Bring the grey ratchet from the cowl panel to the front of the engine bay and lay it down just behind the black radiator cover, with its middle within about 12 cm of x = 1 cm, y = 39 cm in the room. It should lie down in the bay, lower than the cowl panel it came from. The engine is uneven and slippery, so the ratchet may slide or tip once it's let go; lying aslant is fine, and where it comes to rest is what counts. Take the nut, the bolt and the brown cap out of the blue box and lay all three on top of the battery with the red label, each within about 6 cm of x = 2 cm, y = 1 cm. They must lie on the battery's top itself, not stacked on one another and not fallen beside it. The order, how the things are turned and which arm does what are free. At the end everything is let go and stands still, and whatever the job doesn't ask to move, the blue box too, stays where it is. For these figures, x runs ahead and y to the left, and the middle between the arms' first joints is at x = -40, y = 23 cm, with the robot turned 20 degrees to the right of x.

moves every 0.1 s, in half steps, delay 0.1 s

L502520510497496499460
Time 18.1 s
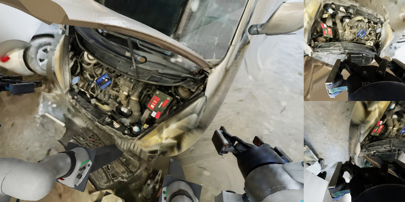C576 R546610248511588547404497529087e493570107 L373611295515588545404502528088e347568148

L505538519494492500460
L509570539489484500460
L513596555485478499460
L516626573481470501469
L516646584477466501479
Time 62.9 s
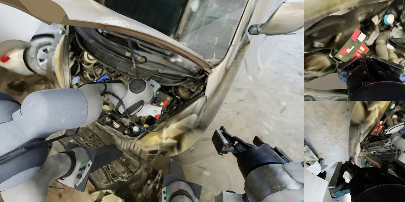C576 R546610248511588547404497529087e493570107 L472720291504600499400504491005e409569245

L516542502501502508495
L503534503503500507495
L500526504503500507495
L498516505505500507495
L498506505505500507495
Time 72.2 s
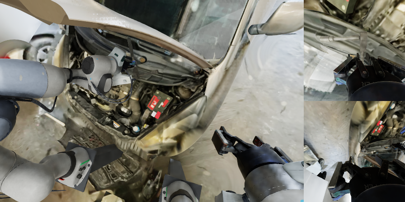C576 R546610248511588547404497529087e493570107 L446697348531586540406534501032e385565260

L500506511
L499502509
L497500508
L497500508
L497500508
L497500508
L498500507
L498500507
L498500507
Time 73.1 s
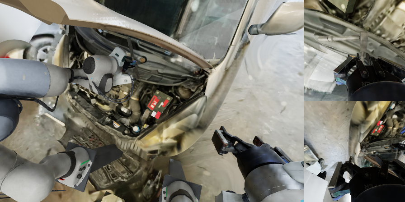C576 R546610248511588547404497529087e493570107 L447698349531586540406533501032e386566260

L500500504
L498500505
L498500505
L498500505
L500500504
L500500504
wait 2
L499500503500498500468
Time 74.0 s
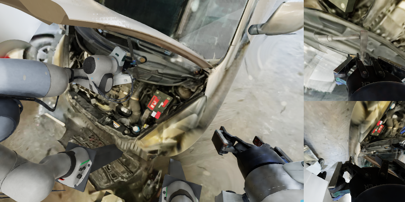C576 R546610248511588547404497529087e493570107 L447698349531586541406533501032e386566260

L498498501500498500468
L498498501500500500469
L500498500500500500483
L500498500500500500484
L500498500500500500484
L495486493500500500484
L491474488
L482450477
L475428464
L453408441496498500490
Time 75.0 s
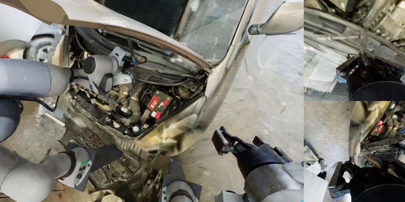C576 R546610248511588547404497529087e493570107 L446698349530586541406533500016e385565259

L435392420491494499490
L407410394476484499490
L382436374465476499490
L367466363457472500490
L360488361455470500490
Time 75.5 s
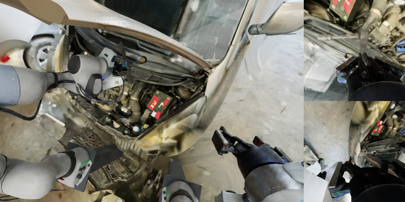C576 R546610248511588547404497529087e493570107 L436689336530590532407535488016e375555250

L362514367454470503490
L368530376454470503490
L380548386454470503490
L390560395456470502490
L398570403456472502490
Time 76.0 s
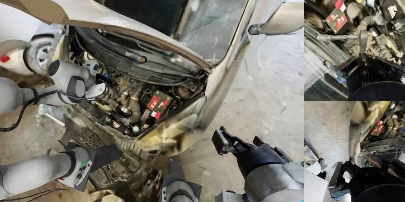C576 R546610248511588547404497529087e493570107 L413697314528596508413528460016e364550243

L402582409455470500490
L410588417452468499490
L416592423454468497490
L428590431456472498490
L438586440458474497490
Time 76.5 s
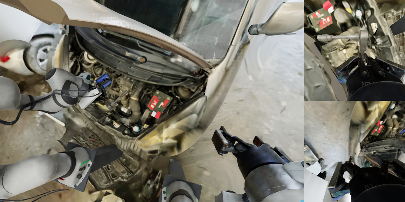C576 R546610248511588547404497529087e493570107 L395714297529595486423515438016e357555251

L456580459467480498490
L468576472476486499490
L483568483485494499490
L494562490489498500490
L501552497
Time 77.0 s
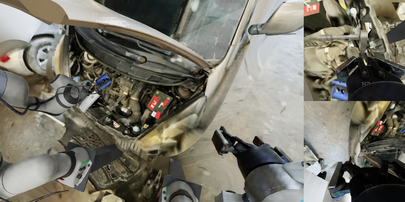C576 R546610248511588547404497529087e493570107 L386731289533591474431505428016e349566264

L504542500
L503528503
L503516501
hold
L500492500
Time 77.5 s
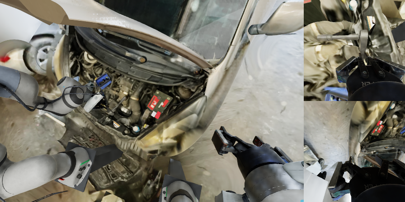C576 R546610248511588547404497529087e493570107 L386740289534590473432504427016e348575271

L499486498
L499484498
L499484496
L499484496
L499484496
L499484496
L499484496
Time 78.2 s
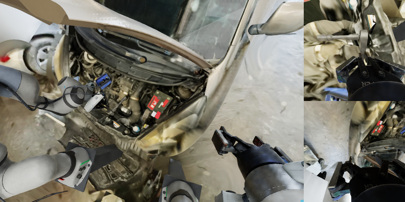C576 R546610248511588547404497529087e493570107 L386741290533590473431504428016e347576272

L498484494
L498488494
L498494494
L499502492
L499506492
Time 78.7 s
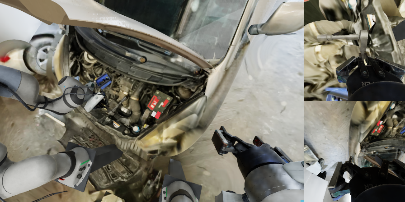C576 R546610248511588547404497529087e493570107 L386741290532591473430504429016e347576271

L499512492
L499518492
L502522493
L502526495
L504530499
L504532500
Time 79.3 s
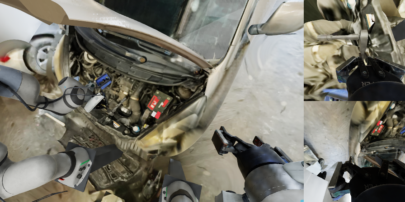C576 R546610248511588547404497529087e493570107 L386742289532590472430503429016e347577272

L505532502
L505532502
L503532503
L503532501
L503532501
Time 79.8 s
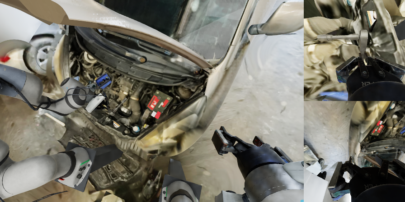C576 R546610248511588547404497529087e493570107 L386746289532590472430503428016e347580274

L503532501
L503532501
L503532501
L503532501
L502532499
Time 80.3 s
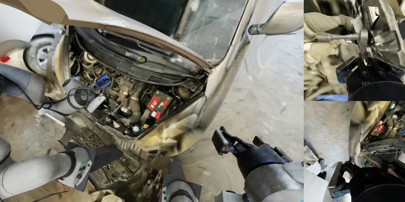C576 R546610248511588547404497529087e493570107 L386749289532590472431502428016e347583276

L502528499
L498526501
L499522503
L499522503
L499522503
L499522503
L499522503
L500500500500500500490
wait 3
L500500500500500500514
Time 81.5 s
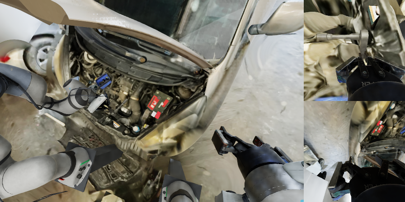C576 R546610248511588547404497529087e493570107 L386750289533590471430502428016e347584277

L500498500500500500506
L498496501500500500511
L501494502500500500506
L504488500499500498507
L502482499499500498506
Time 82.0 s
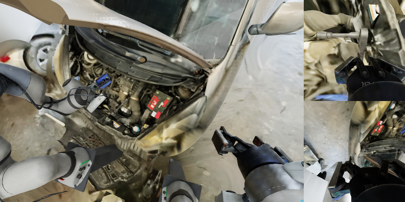C576 R546610248511588547404497529087e493570107 L385750290532591472430502428026e347583276

L497466503499500498505
L495452510
L490434513499500498506
L483418511497500497506
L477396507497500497513
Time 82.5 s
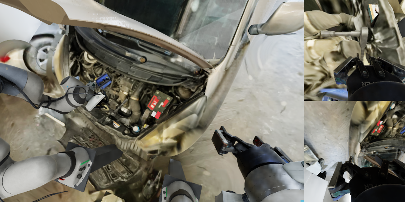C576 R546610248511588547404497529087e493570107 L384746293531591473430503429035e347580274

L469380503495498498508
L473370485495498498507
L479364467
L490374452
L500386444
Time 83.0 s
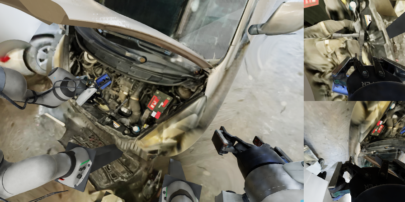C576 R546610248511588547404497529087e493570107 L380730298531591472429503430045e349567265

L502406445
L504422449
L502440456
L503454463
L501468470497496497500
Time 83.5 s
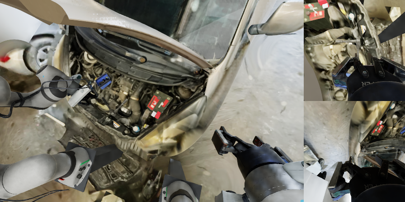C576 R546610248511588547404497529087e493570107 L379714293531591472429502430045e353555251

L502478473499496496500
L502484478499496496500
L502486478499496496500
L503488480499496496500
L502486482499496496500
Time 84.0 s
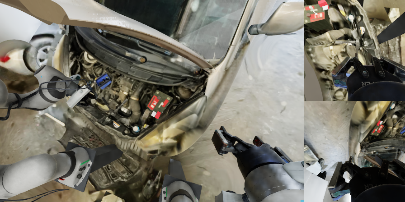C576 R546610248511588547404497529087e493570107 L379713292530591472429502430045e354553248

L502486482499496496500
L502486482499496496500
L502486482499496496500
L502486482499496496500
L500488483
L499490487
L500492494
L501496497
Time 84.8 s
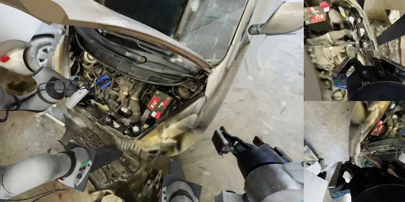C576 R546610248511588547404497529087e493570107 L379711290532590472430502428045e354552247

L504498499
hold
hold
hold
hold
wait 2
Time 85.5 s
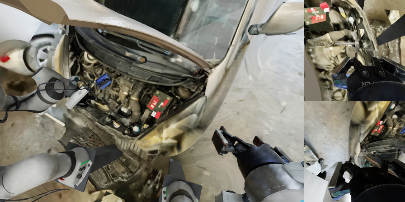C576 R546610248511588547404497529087e493570107 L380711289532590472430502428045e354552246

hold
hold
hold
hold
hold
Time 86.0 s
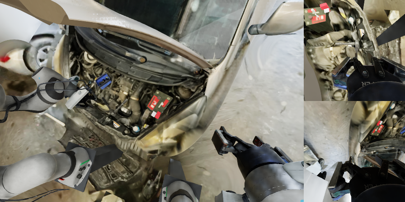C576 R546610248511588547404497529087e493570107 L380711289532590472430502428045e354552246

hold
hold
hold
hold
hold
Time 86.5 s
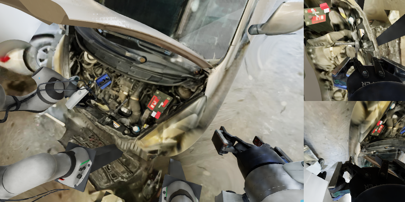C576 R546610248511588547404497529087e493570107 L380711289532590472430502428045e354552246

done
